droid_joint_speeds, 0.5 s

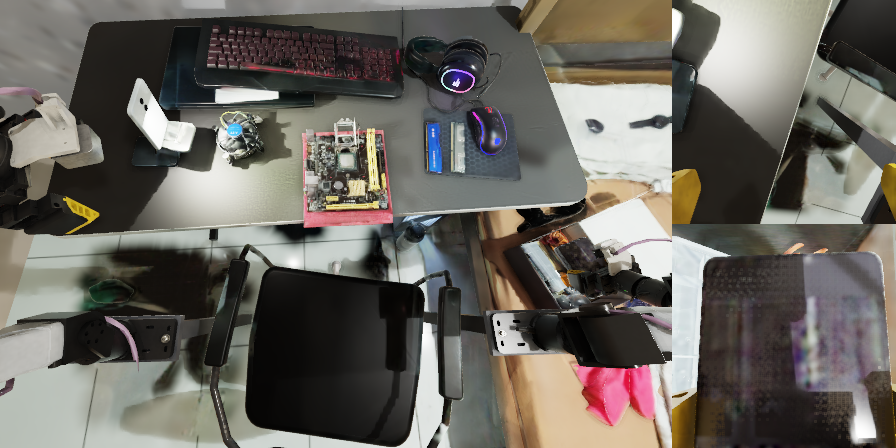R joints -79 146 60 0 -29 -101, 146 -712 -194, 49 3 -87, 36 -92 17, 89. L joints 1 77 74 -83 13 68, 227 367 187, 8 -23 -97, -93 -38 1, 94. Camera 56 5 547, 29 -2 -96, -1 -100 1

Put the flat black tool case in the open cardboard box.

[0.00, 0.14, 0.09, 0.07, 0.00, 0.00, 0.48, 0.00, 0.00, 0.00, 0.00, 0.00, 0.00, 0.00]
